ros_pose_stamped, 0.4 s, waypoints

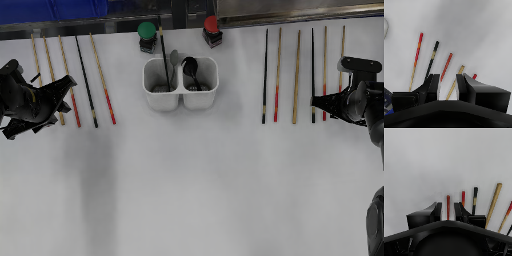R 471 -348 35, 26 -3 -96, 15 99 1, 20. L 442 239 94, 21 -20 -96, -58 77 -29, 21. Camera 108 -30 1019, 31 0 -95, 1 -100 0
right_pose: {position: {x: 0.4713, y: -0.3480, z: 0.0352}, orientation: {x: 0.076, y: 0.988, z: -0.007, w: 0.134}}
right_gripper: {position: 0.0200}
left_pose: {position: {x: 0.4417, y: 0.2395, z: 0.0941}, orientation: {x: -0.317, y: 0.937, z: -0.131, w: 0.069}}
left_gripper: {position: 0.0209}

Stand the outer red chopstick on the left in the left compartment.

right_pose: {position: {x: 0.4713, y: -0.3477, z: 0.0352}, orientation: {x: 0.077, y: 0.988, z: -0.006, w: 0.134}}
right_gripper: {position: 0.0192}
left_pose: {position: {x: 0.4502, y: 0.2830, z: 0.0393}, orientation: {x: -0.137, y: 0.981, z: 0.015, w: 0.138}}
left_gripper: {position: 0.0214}
